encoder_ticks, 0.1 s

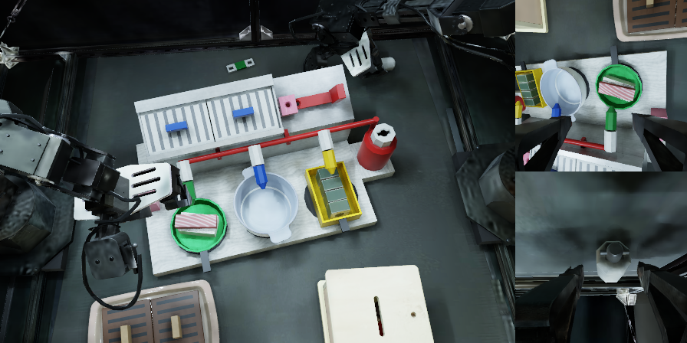R joints -44 36 -1 -28 84 -37, 333 -274 26, 5 -65 -76, 100 8 0, 48. L joints -16 -20 30 10 60 66, -51 154 202, 4 -36 -93, -4 93 -36, 62. Camera -283 18 805, 42 0 -91, -5 -100 -2
1544,2461,2038,1729,3009,1625,48,1861,1825,2389,2161,2727,2801,62

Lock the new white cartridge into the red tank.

1529,2404,2061,1758,2971,1588,49,1861,1825,2389,2161,2727,2801,62
